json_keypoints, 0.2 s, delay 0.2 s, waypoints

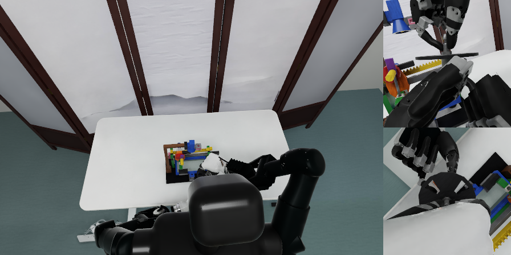R 324 -39 183, -14 20 -97, 70 72 5, 7, tips -18 145 183, -14 174 188, -25 143 149, -46 148 144, -68 151 138. L 303 -28 148, 95 -27 17, -22 -94 -26, 27, tips 45 117 189, 45 184 194, 49 130 149, 69 134 140, 89 138 129. Camera -104 41 1182, 57 -2 -82, -4 -100 -1
{"right": {"points": [339.8, -63.2, 299.6, 314.0, -48.8, 182.5, 333.1, -29.2, 184.0], "thumb": [-17.8, 145.0, 182.7], "index": [-13.7, 174.1, 188.0], "middle": [-25.0, 142.7, 149.1], "ring": [-46.4, 147.7, 143.6], "little": [-67.7, 150.6, 138.1]}, "left": {"points": [189.6, 4.4, 128.3, 298.3, -50.0, 142.1, 308.7, -5.4, 154.4], "thumb": [44.5, 117.5, 189.0], "index": [44.7, 184.2, 194.0], "middle": [49.4, 130.2, 148.5], "ring": [69.3, 134.3, 140.1], "little": [89.4, 137.9, 129.4]}}

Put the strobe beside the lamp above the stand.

{"right": {"points": [340.2, -63.2, 299.4, 317.0, -45.9, 182.5, 330.9, -31.6, 183.5], "thumb": [-17.8, 144.8, 182.9], "index": [-13.7, 174.2, 188.0]}, "left": {"points": [202.3, 0.5, 131.7, 310.3, -57.1, 144.2, 322.3, -6.2, 158.0], "thumb": [44.6, 118.4, 188.9], "middle": [49.3, 130.2, 148.4]}}
